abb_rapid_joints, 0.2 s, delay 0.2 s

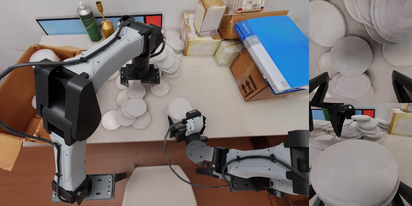R joints 72 103 19 59 53 21, 231 -47 61, 93 26 -26, 27 -96 0, 88. L joints -31 127 112 -77 -5 -32, 366 105 76, 0 10 -100, 2 -100 -10, 97. Camera 57 64 590, 40 -2 -92, -5 -100 1
T_ROB_R: MoveAbsJ [71.6,103.3,19.2,58.6,53.2,21.2], vmax, fine, tool0;
T_ROB_R: g_MoveTo 87.5;
T_ROB_L: MoveAbsJ [-31.0,127.3,111.6,-77.2,-4.6,-32.3], vmax, fine, tool0;
T_ROB_L: g_MoveTo 96.7;

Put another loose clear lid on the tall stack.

T_ROB_R: g_MoveTo 75.7;
T_ROB_L: MoveAbsJ [-29.5,129.2,111.0,-76.1,-6.2,-29.9], vmax, fine, tool0;
T_ROB_L: g_MoveTo 97.8;
